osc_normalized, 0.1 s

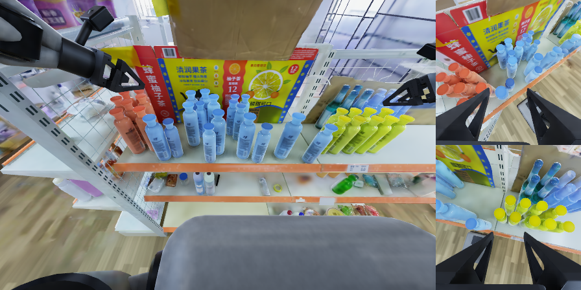R 454 -473 282, 58 13 -81, 22 -98 0, 56. L 440 288 344, 63 -44 -64, -57 -82 0, 69. Base. Camera 66 60 494, 69 0 -72, 1 -100 0

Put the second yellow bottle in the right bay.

done
